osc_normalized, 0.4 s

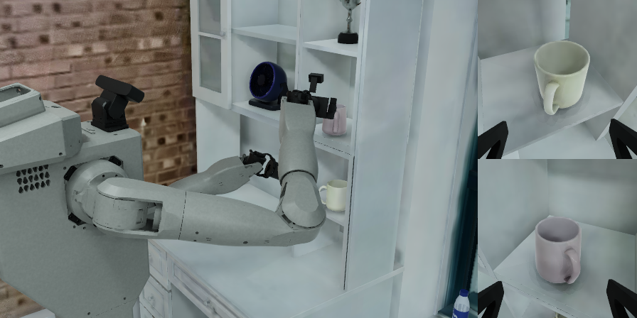R 822 -85 656, 90 32 -28, 33 -94 0, 88. L 832 -25 371, 80 -44 -42, -48 -88 0, 89. Base. Camera -554 -1278 1133, 61 71 -34, 76 -65 0

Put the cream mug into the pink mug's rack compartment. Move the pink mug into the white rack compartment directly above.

[0.001, 0.006, -0.042, -0.012, 0.013, 0.002, -1.00, 0.002, 0.007, -0.022, 0.007, 0.015, 0.003, -1.00, 0.000, 0.000, 0.000]
